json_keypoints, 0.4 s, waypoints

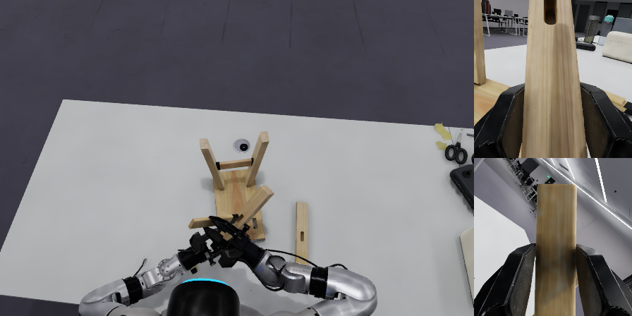R 236 27 255, 50 84 19, 46 -45 77, 28. L 256 -10 116, 56 -83 7, -82 -55 14, 34. Camera -30 -50 1043, 49 3 -87, 6 -100 0
{"right": {"points": [175.0, -74.6, 232.7, 224.4, 37.2, 236.6, 246.6, 15.8, 273.5]}, "left": {"points": [188.8, 89.0, 107.4, 233.8, -24.9, 119.5, 278.2, 4.7, 112.1]}}

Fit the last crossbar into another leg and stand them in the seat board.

{"right": {"points": [179.2, -71.6, 218.8, 234.4, 34.1, 235.4, 243.1, 25.2, 251.1]}, "left": {"points": [188.7, 88.8, 107.6, 247.6, -15.8, 117.4, 264.1, -4.9, 114.7]}}
